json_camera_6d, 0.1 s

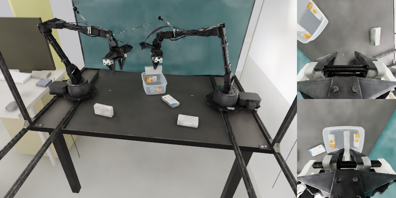R 39 -217 1254, -17 84 52, -16 -55 82, 14. L -183 -171 1121, 15 87 46, -54 47 -70, 63. Camera 665, 0 -83 -55
{"right": {"position": [0.039, -0.217, 1.254], "rotation": [-0.971, -0.054, -0.231, -0.165, -0.547, 0.820], "gripper": 0.014}, "left": {"position": [-0.183, -0.171, 1.121], "rotation": [0.830, 0.143, -0.539, -0.537, 0.465, -0.704], "gripper": 0.063}}

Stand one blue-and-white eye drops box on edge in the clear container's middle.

{"right": {"position": [0.041, -0.191, 1.264], "rotation": [-0.975, -0.028, -0.219, -0.170, -0.534, 0.828], "gripper": 0.000}, "left": {"position": [-0.183, -0.171, 1.121], "rotation": [0.830, 0.143, -0.539, -0.537, 0.465, -0.704], "gripper": 0.063}}
